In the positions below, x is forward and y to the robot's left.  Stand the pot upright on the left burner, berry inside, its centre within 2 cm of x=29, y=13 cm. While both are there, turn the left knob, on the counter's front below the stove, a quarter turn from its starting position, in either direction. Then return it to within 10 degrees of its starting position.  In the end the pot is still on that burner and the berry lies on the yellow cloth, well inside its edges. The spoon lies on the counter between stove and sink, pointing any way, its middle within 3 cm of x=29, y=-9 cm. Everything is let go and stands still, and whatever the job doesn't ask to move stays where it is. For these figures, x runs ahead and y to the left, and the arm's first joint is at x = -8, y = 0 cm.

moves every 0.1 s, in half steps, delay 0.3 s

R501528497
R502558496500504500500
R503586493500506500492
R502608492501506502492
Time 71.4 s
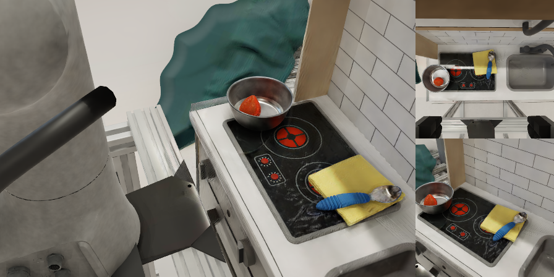C544 R541546348500600499534499406078e432460312

R502616489499508503500
R502592492499506503500
R503592491499508503494
R503592491500508500494
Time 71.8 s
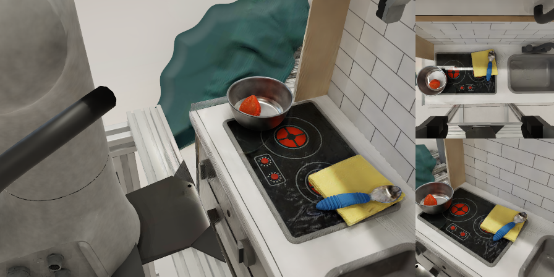C544 R541557348501600500532499405070e436458314

R502604489500508500500
R501586490499506503500
R501590490499508503495
R503594491499508503495
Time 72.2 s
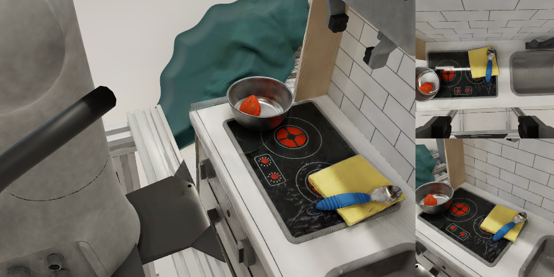C544 R542569347501600500530500405063e445455317

R505604489500508500500
R501588490499508503500
R503594491501508502495
R507598493500508500495
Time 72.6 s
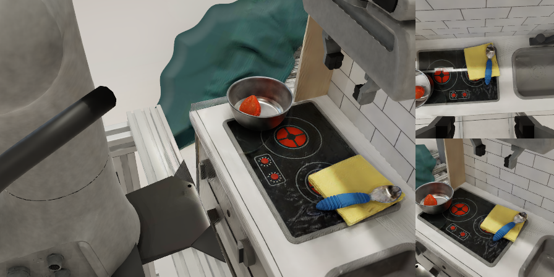C544 R543580346501600500528500404058e457454321

R511606491501508497500
R504590492500508500500
R507594493502508499494
R513592494502508496494
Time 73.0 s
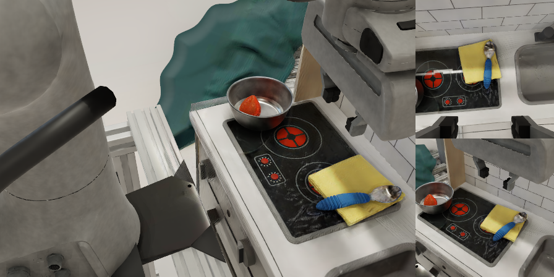C544 R544592346502600501525500403052e472454325

R519588497502508496500
R519584497502506496500
R516570499
R514560500
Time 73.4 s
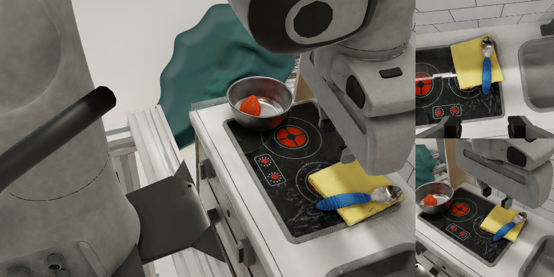C544 R544602345504600501522500402044e485456329

R512552499502502499500
R512544499
R509540499
R509536499501502497500
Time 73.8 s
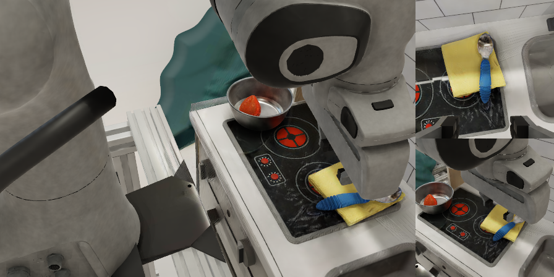C544 R546611345506600502520501402046e498462332

R509534499
R507534500
R506532501
R504526499
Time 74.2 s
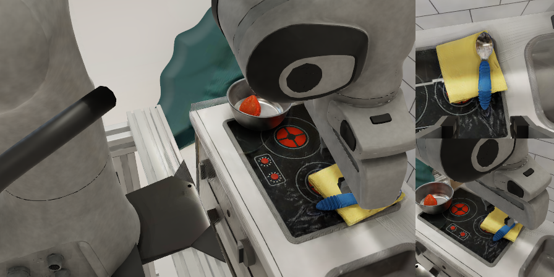C544 R547614344507600502518501402046e504465333

R504520499
R502516499
R502512499
R502510499
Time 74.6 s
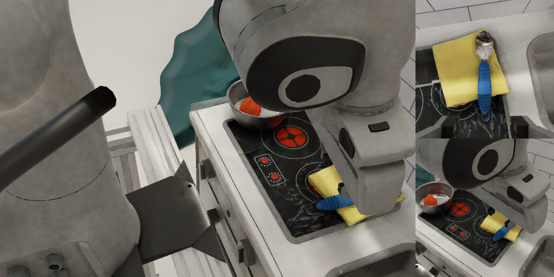C544 R548617345507600502518501402046e507467334

R502510499
R500510500
R500508500
R500506500
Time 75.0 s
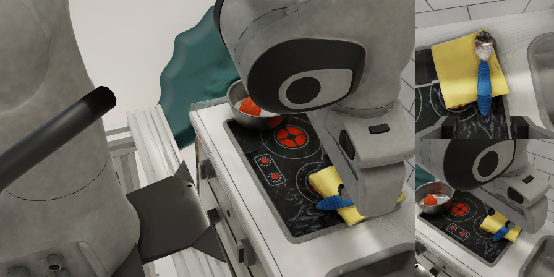C544 R548617344508600502518501402046e508467334

hold
hold
hold
hold
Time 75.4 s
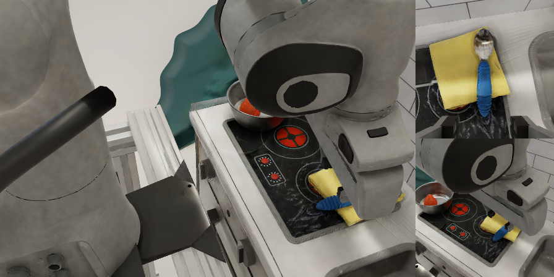C544 R548619345508600502518501402046e509468334

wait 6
R511514502502500499494
R523532506502500496494
R532548508
R533560507
R529562507
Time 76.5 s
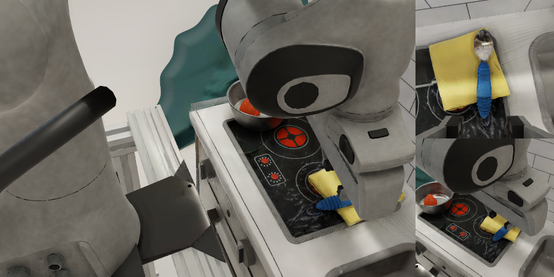C544 R549619345509600503518501402037e511470334

R522558504
R517550503
R513542501
R510530501
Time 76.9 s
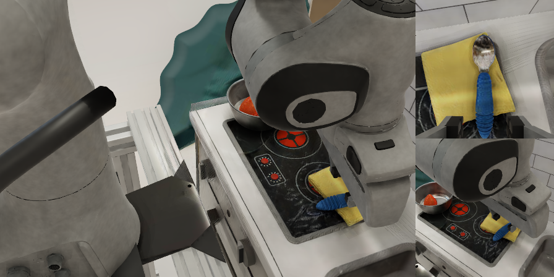C544 R553625346509599503518502402039e517474335

R508526502
R507526500
R506528501
R504530499
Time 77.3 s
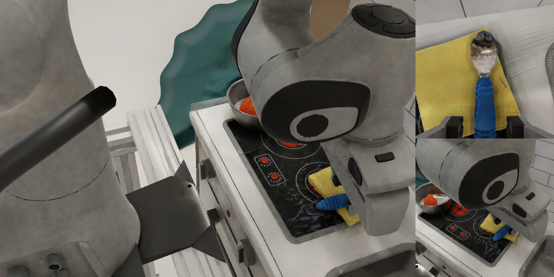C544 R554629346509600503518502402039e521479336

R504524499
R504518499
R504514499
R504510499
